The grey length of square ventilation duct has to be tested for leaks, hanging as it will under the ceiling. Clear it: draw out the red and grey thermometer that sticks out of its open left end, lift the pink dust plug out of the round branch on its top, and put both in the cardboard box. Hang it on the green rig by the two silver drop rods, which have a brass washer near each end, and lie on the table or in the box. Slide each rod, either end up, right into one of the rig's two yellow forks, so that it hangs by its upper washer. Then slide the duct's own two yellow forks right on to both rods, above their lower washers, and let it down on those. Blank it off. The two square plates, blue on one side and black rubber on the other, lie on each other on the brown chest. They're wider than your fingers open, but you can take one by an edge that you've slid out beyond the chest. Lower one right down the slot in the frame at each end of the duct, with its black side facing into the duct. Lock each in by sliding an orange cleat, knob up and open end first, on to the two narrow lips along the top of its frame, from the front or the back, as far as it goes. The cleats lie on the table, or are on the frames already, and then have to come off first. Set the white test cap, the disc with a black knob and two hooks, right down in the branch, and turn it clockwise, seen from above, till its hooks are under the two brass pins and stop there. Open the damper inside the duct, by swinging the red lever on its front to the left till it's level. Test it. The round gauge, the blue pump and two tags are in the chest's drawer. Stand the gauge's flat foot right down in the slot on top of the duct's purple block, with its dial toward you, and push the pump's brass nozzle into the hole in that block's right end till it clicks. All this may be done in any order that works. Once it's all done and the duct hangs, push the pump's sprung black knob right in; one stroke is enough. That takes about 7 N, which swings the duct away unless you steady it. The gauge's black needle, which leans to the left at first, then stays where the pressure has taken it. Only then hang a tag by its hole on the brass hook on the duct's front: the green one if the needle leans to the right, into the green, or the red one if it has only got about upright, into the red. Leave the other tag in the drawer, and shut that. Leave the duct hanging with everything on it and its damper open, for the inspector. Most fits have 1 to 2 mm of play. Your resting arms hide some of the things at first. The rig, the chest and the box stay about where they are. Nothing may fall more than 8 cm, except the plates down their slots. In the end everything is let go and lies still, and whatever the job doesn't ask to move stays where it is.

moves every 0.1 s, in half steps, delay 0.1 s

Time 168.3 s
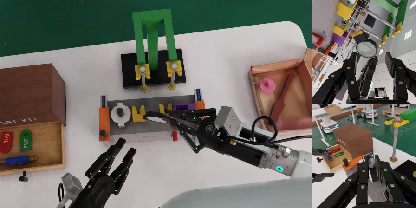C570 R507678309413530539543506590013e617624225 L484689290556504583461413531050e418650164

R548448569495476443490 L511520463491510505500
R544450568493474441490 L504512476495504506500
R530460565497476449490e417374619 L501506488
R509466557499478462490 L500506496
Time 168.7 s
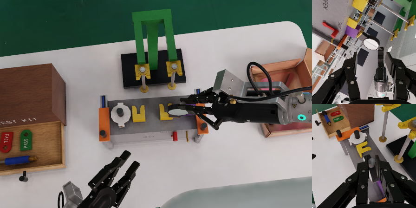C570 R517676318425563522529502596013e613600246 L486692284559509580465413536050e414646162

R489486529500486482490
R483504509501494494490
R494512497
R502508500
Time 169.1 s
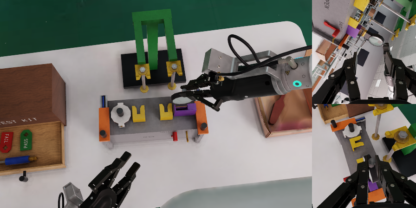C570 R516676321430569517523500597013e603592256 L486692284559509580465413536050e414646162

hold
hold
R502500504
hold
hold
